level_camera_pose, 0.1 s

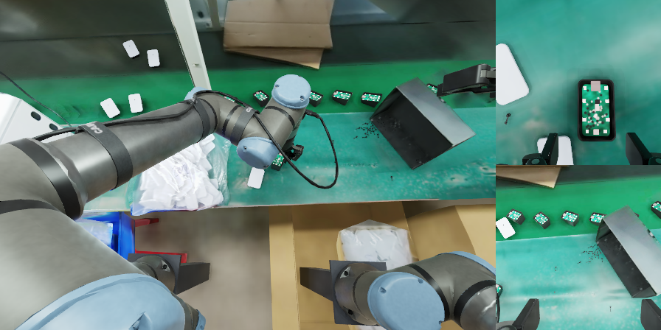R 380 349 279, 3 89 46, 100 0 -5, 87. L 73 685 305, 0 100 0, 93 0 -36, 62. Camera 765, -2 93 37, 100 2 0
R595587320503589546600500495087 L518671326500600500593500464062

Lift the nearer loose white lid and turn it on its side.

R595587320503589546600500495088 L510676320500600500595500469062
